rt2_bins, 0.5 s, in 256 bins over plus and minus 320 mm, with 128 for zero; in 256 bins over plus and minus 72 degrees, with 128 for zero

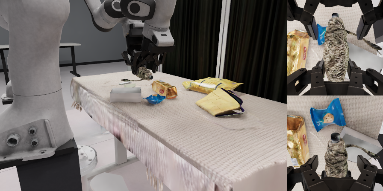R 397 -70 131, -1 43 -90, -100 0 1, 72. L 399 -9 124, 0 -35 -94, -100 0 0, 38. Camera 6 -824 287, 43 85 -29, 89 -45 0

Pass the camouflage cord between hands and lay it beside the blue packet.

0 128 129 126 128 128 128 227 128 128 128 128 128 128 254
